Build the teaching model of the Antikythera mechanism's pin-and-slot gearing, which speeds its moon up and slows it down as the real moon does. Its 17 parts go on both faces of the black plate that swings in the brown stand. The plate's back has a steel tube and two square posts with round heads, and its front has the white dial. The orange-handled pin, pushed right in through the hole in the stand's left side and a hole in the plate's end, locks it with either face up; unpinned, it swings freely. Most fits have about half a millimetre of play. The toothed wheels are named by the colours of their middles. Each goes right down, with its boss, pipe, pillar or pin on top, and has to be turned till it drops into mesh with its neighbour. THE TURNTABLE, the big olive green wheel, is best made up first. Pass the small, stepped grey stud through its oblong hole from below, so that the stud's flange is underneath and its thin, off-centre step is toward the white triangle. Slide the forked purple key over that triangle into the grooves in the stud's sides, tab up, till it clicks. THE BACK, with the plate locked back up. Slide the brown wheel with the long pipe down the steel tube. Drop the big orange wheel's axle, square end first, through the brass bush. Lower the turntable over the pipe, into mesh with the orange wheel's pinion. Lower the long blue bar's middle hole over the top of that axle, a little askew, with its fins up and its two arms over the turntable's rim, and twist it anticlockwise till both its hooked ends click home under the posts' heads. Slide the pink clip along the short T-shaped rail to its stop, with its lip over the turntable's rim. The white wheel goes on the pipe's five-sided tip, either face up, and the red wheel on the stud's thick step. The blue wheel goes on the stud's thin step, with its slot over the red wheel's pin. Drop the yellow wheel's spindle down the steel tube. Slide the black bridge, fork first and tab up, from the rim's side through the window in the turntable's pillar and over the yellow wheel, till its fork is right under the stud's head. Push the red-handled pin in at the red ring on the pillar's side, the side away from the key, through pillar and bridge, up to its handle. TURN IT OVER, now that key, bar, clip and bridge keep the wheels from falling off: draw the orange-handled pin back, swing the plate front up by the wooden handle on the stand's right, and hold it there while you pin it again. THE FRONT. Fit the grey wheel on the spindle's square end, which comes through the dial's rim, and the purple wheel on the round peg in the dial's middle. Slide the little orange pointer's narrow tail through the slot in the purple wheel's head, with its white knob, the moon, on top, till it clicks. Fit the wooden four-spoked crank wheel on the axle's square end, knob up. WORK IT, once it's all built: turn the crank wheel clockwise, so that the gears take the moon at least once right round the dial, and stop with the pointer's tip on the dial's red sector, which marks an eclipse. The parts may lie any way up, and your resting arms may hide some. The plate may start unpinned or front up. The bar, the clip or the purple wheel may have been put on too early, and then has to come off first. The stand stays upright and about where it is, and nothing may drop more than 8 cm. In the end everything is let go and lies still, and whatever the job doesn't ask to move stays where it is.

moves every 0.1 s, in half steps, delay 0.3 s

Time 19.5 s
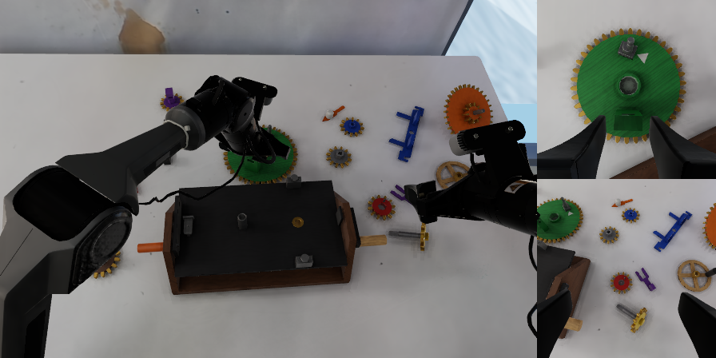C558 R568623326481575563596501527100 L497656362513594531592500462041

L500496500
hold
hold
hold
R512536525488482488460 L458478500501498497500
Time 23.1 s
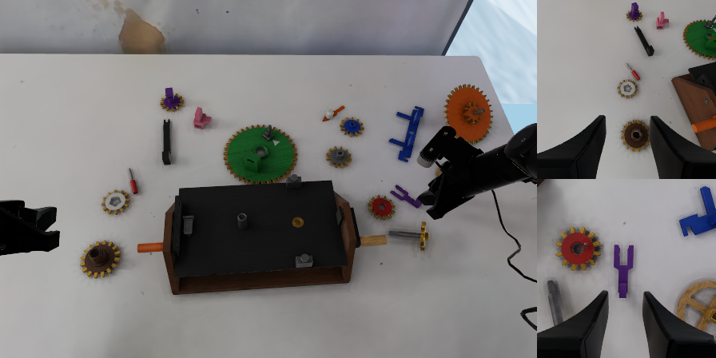C558 R581659342475594524567499574031 L424623312513575565598501480041

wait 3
R497518499497500499500
R493538499
R491546500
R492548502
R495536503
R497524504
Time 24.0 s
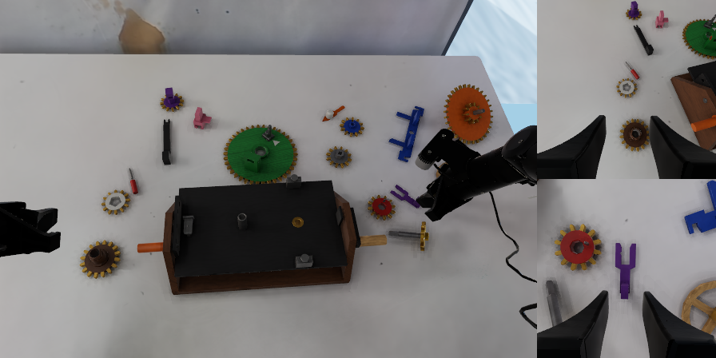C558 R580663342474594522567501574031 L424623312513575565598500480041

R498512501
R500508500
R499506498
R499506498
R499506498501498497469
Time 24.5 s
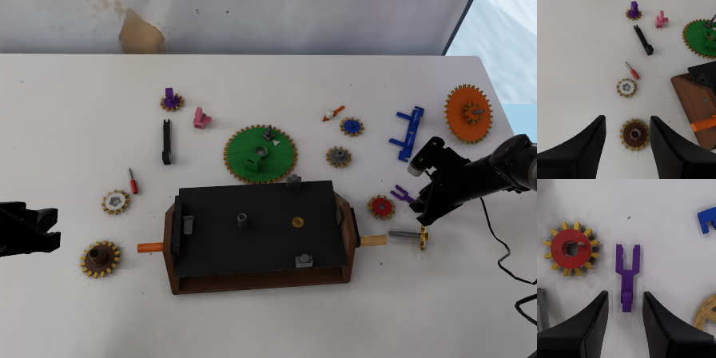C558 R579667342474594522567501574031 L424623312513575565598500480041

R499504498501498497469
R500504500500500500484
R502502499500500500493
R501502497500500500494
R499502498500500500494
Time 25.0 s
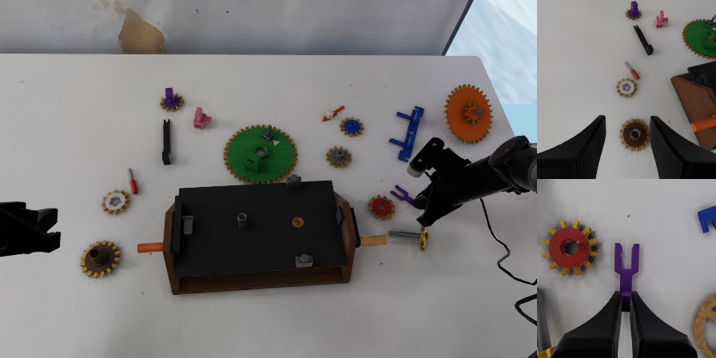C558 R579668342475594523567500574007 L424623312513575565598500480041

R499484498
R499468498
R499452498
R500438500
R501448502
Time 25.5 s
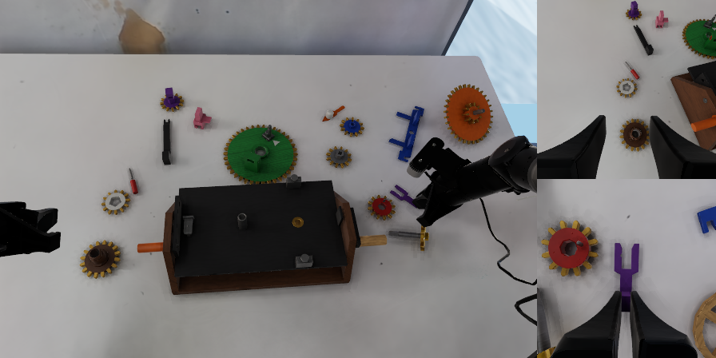C558 R579667342475594523568500574007 L424623312513575565598500480041

R501464502
R501478502
R502482504
R502482504
R502482504
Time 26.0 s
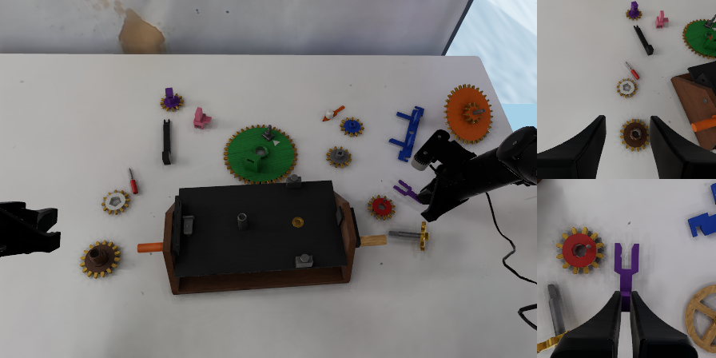C558 R579662342475594523567500574007 L424623312513575565598500480041

R500484504
R501490502
R501496502
hold
hold
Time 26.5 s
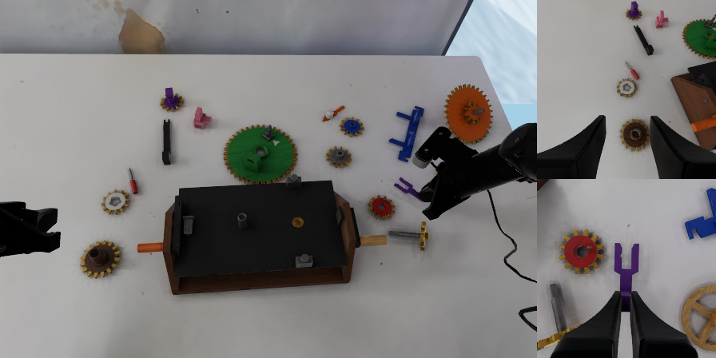C558 R579660342475594523567500574007 L424623312513575565598500480041

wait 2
R472488529502500499493
R444476560504500498493
R421472575504500500493
R414478574503500501493
R411486564
R408490557501502502493
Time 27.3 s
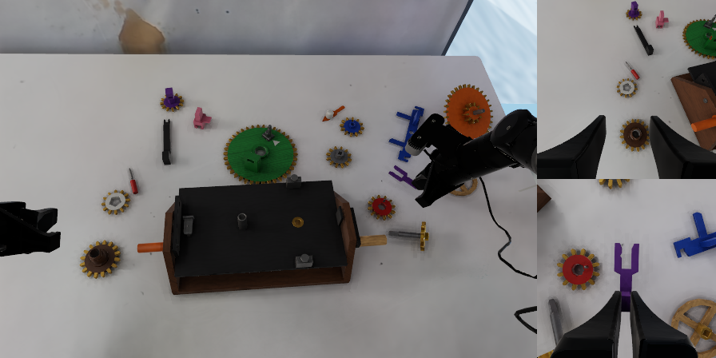C558 R570654352475593527566496575007 L424623312513575565598500480041

R397498553
R385504552
R379512544496504502493
R378518536495504503493
R386526525495504503493
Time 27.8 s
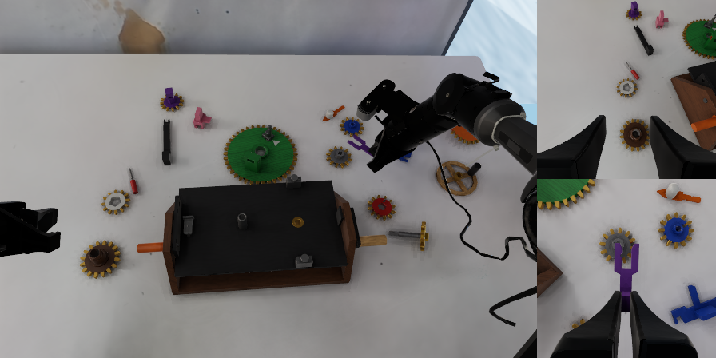C558 R551651364474593528566496575007 L424623312513575565598500480041

R394530519495504503493
R404532512495504503493
R409534510496504500493
R436540506
R461548503
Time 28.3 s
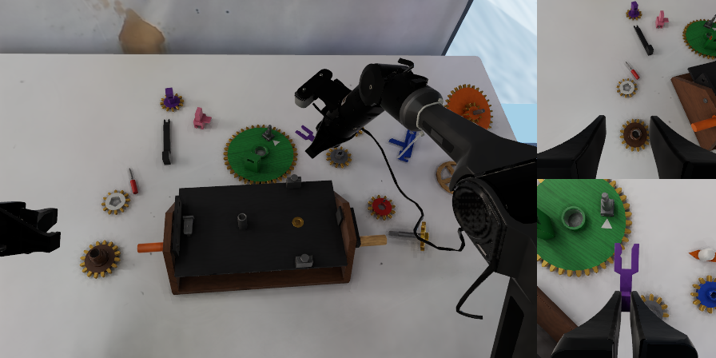C558 R525655369473593526567499574007 L424623312513575565598500480041

R486542502
R493534508
R495522509
R497516508
R498512505
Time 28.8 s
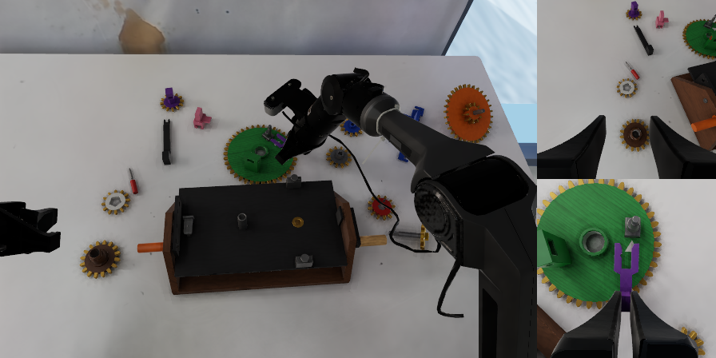C558 R518661369474594523568500573007 L424623312513575565598500480041

R500512504
R500512504
R500512504
R499510503
R500508500
R500506500
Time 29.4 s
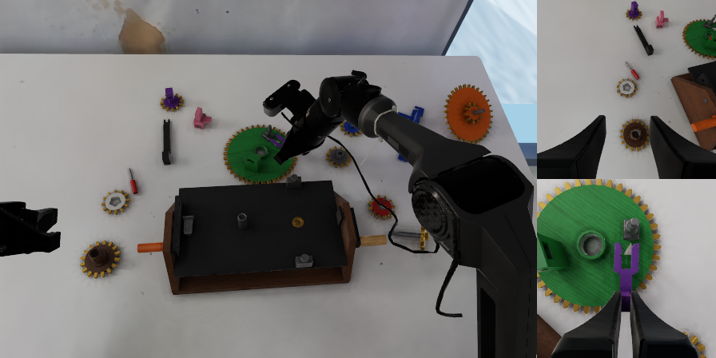C558 R517662370474593525568500573007 L424623312513575565598500480041

hold
hold
hold
hold
R500504504498502501493
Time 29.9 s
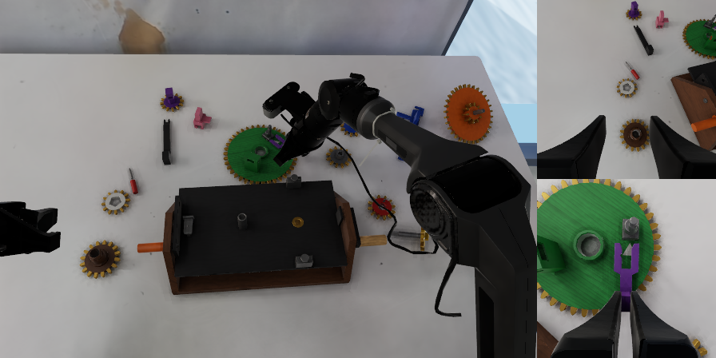C558 R517663370474593525568499573007 L424623312513575565598500480041

R499508507
R498510510
R498502510
R500494509
R499490507
R499490507
R501492506
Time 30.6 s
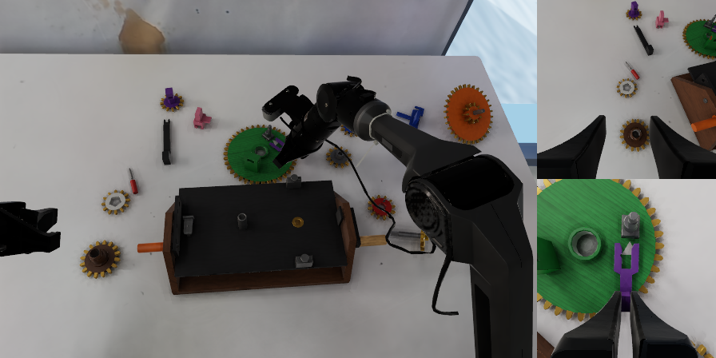C558 R517666370475594523569500573007 L424623312513575565598500480041

R501492506
R502494504
R501496502
hold
hold
hold
